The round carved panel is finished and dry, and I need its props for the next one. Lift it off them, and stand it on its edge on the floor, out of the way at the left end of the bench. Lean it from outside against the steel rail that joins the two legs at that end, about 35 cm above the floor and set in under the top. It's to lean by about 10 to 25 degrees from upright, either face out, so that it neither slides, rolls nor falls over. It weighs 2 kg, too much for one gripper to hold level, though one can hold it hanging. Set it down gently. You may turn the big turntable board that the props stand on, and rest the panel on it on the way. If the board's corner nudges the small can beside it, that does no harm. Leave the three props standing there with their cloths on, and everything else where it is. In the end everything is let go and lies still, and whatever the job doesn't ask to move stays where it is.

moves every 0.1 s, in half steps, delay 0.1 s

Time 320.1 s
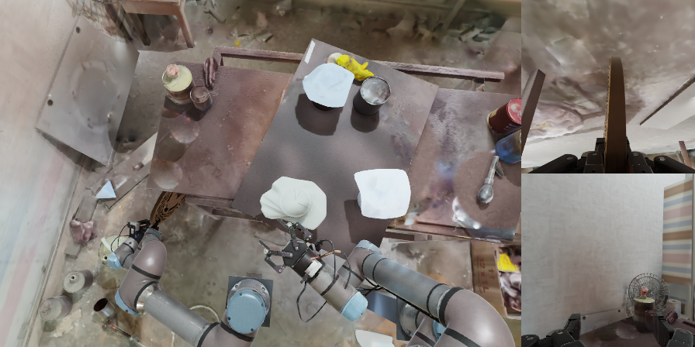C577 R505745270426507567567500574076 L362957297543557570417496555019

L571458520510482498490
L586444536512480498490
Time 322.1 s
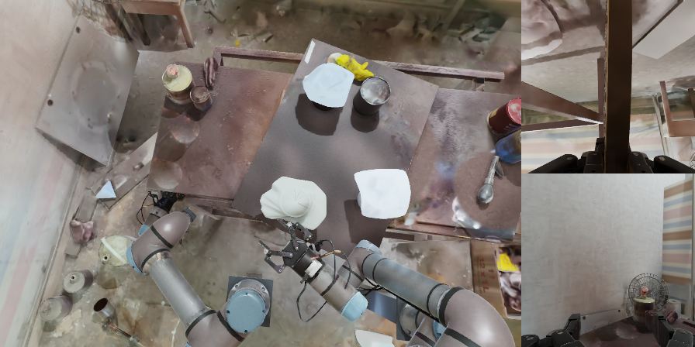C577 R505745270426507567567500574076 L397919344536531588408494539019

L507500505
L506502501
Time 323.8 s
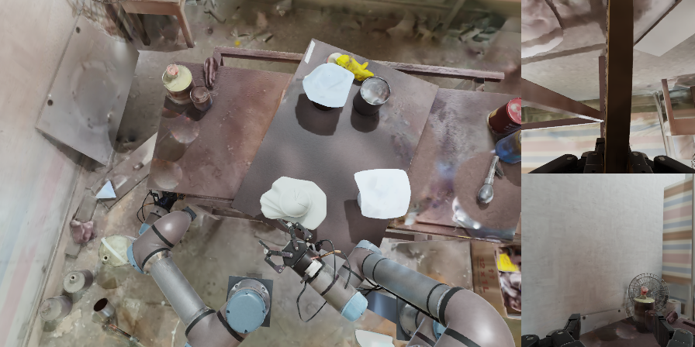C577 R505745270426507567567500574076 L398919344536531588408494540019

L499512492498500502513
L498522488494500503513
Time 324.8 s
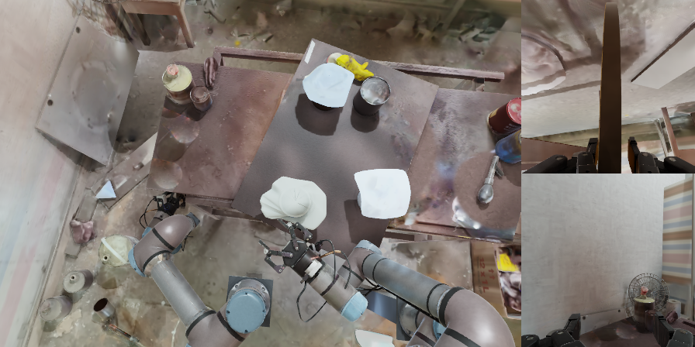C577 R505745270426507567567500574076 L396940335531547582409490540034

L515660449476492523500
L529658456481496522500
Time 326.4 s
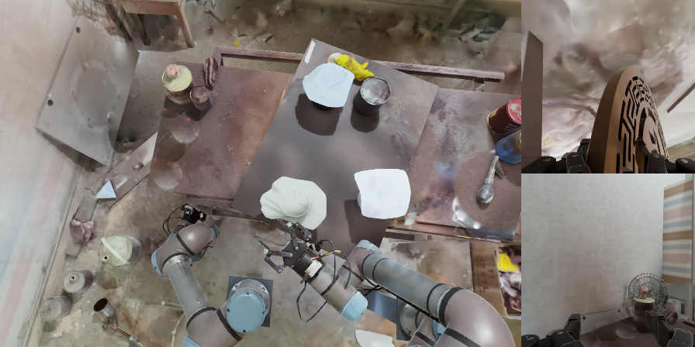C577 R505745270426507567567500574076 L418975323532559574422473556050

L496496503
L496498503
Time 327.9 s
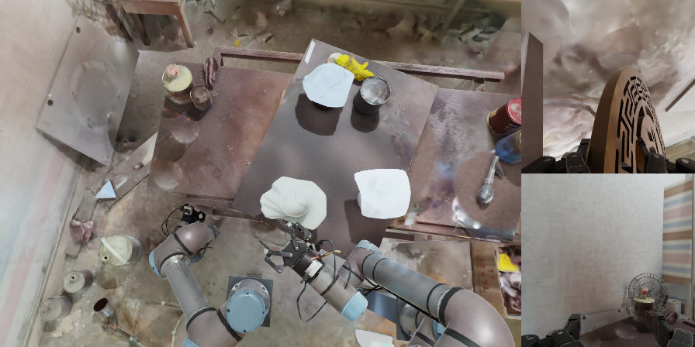C577 R505745270426507567567500574076 L416972321532559574422472556050

L436426424
L419416421
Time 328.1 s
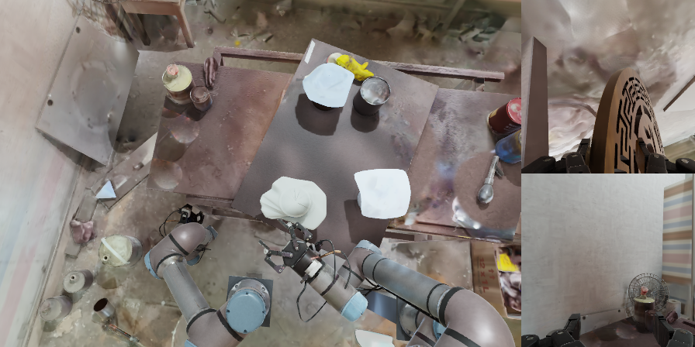C577 R505745270426507567567500574076 L413968316532559574422472556050

L410414431
L408418439
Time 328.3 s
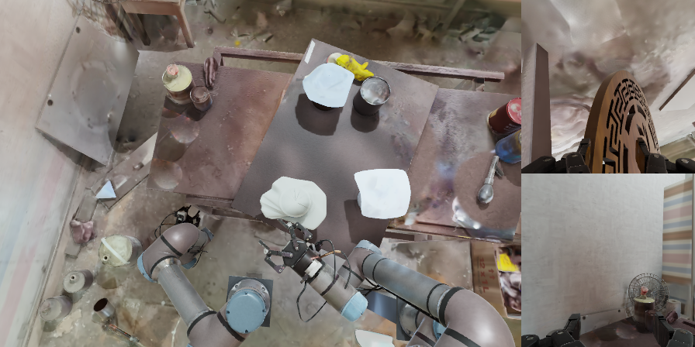C577 R505745270426507567567500574076 L407963311532559574422472556050

L421432455
L438448468
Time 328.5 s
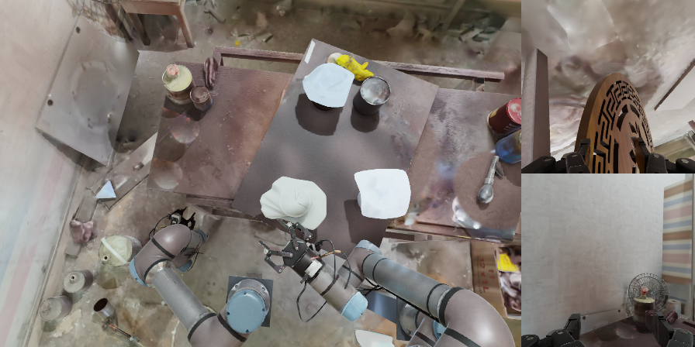C577 R505745270426507567567500574076 L403959309532559574422472556050

L460466481
L476480488
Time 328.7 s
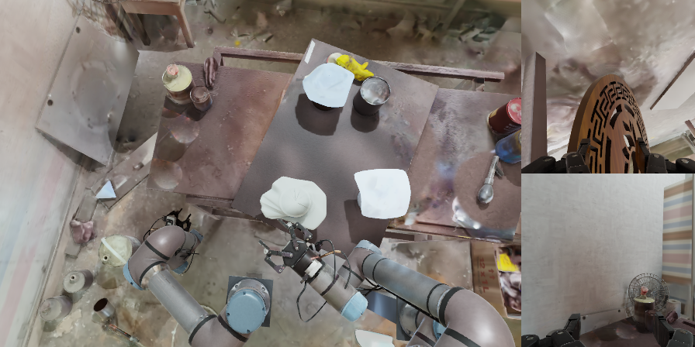C577 R505745270426507567567500574076 L399956307532559574422472556050

L489490494
L495494497
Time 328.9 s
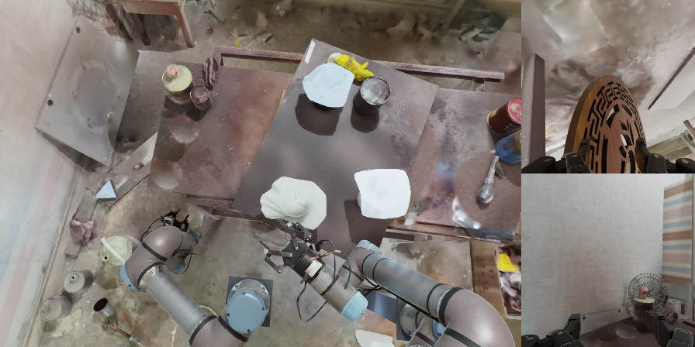C577 R505745270426507567567500574076 L397954306532559574422472556050

hold
hold
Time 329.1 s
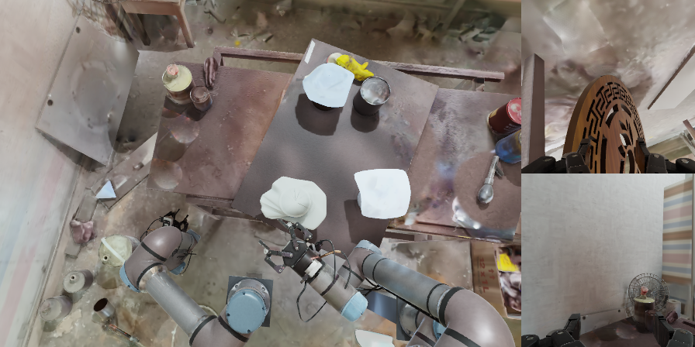C577 R505745270426507567567500574076 L396954306532559574422472556050

hold
hold
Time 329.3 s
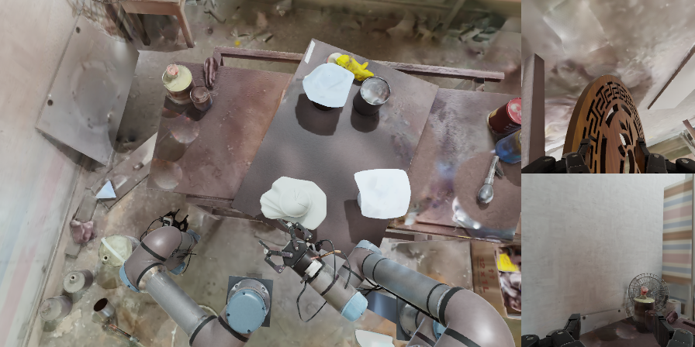C577 R505745270426507567567500574076 L396953306532559574422472556050

hold
hold
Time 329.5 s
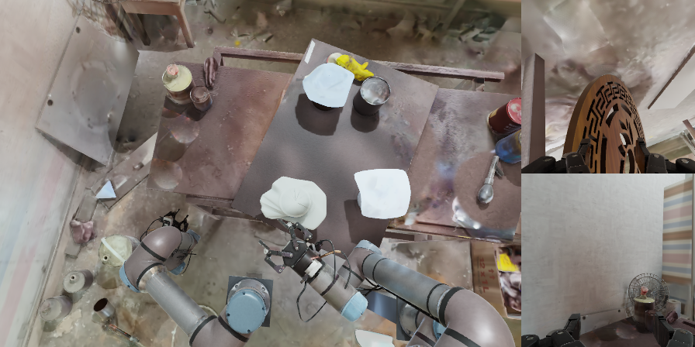C577 R505745270426507567567500574076 L396953306532559574422472556050

hold
hold
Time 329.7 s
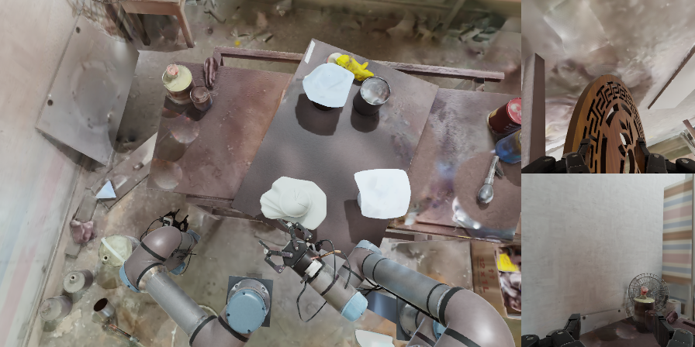C577 R505745270426507567567500574076 L396953306532559574422472556050

hold
hold
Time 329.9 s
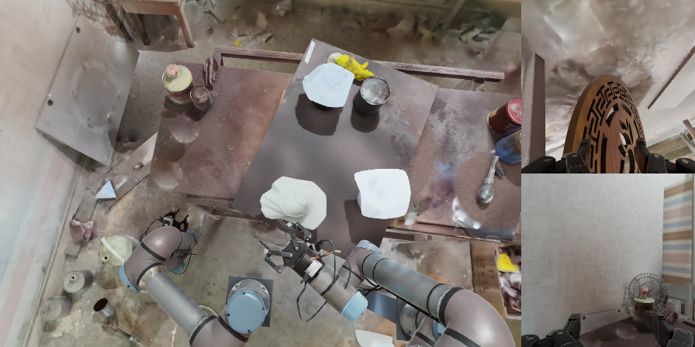C577 R505745270426507567567500574076 L396953306532559574422472556050

hold
hold
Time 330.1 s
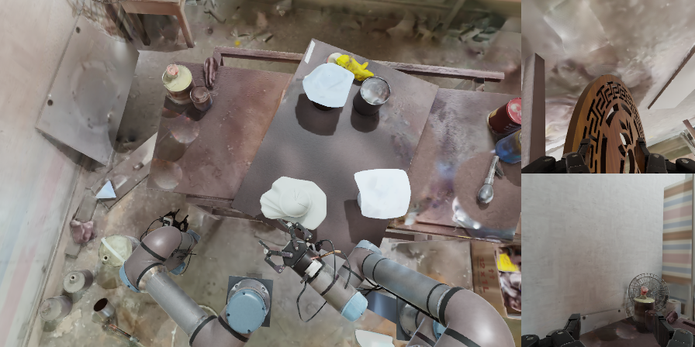C577 R505745270426507567567500574076 L396953306532559574422472556050

hold
hold
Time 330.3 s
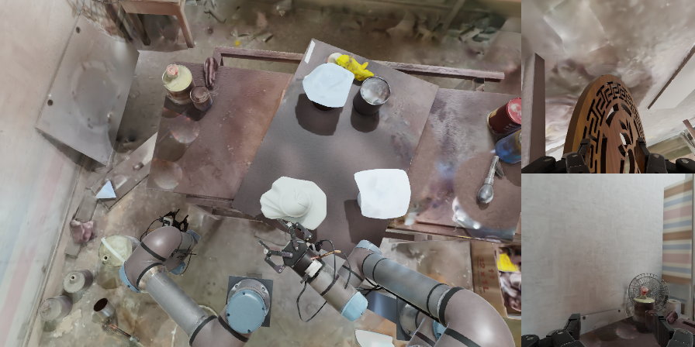C577 R505745270426507567567500574076 L396953306532559574422472556050

done
